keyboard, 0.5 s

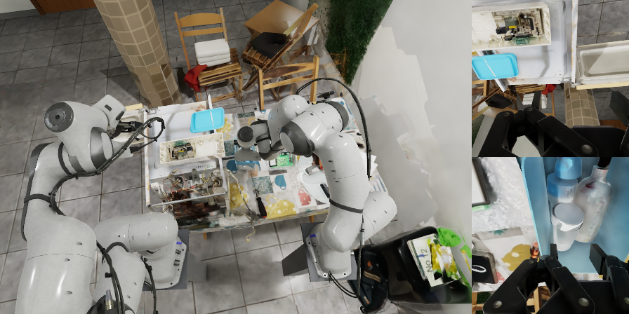R 42 1211 723, 4 92 40, -100 2 5, 48. L -400 737 507, 0 87 49, -100 3 -6, 88. Camera 1330, -2 88 47, 100 2 0

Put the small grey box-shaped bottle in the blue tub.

R> d7 r37 s6 k7 q1 j6 x1
